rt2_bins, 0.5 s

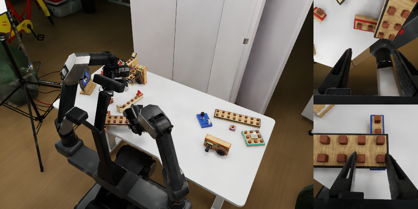R 244 15 74, 67 38 -64, 49 -87 -1, 45. L 219 207 165, -12 12 -99, -76 -65 1, 71. Camera -457 -517 1042, 61 38 -69, 53 -85 0

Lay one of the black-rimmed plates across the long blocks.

0 125 128 128 128 127 128 255 128 128 128 128 128 128 60
